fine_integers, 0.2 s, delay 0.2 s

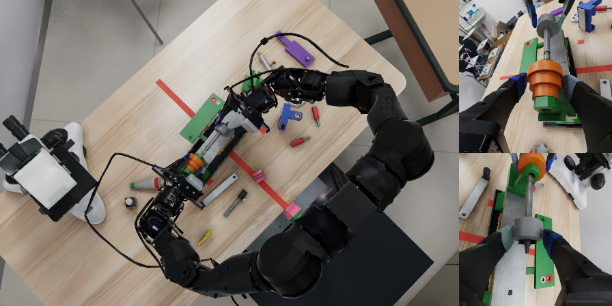R 342 0 152, 19 85 -49, 83 13 54, 36. L 327 116 152, 30 -91 -30, -88 -13 -46, 44. Camera 67 239 1402, 17 -16 -97, -69 -72 0
34153,36,15213,-13073,-20765,-13482,3591,32701,11580,15168,14218,-17237,15252,4369

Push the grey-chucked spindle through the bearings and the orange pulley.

34389,156,15299,-13036,-20803,-13524,2452,32799,11480,15403,14177,-17192,15297,3238
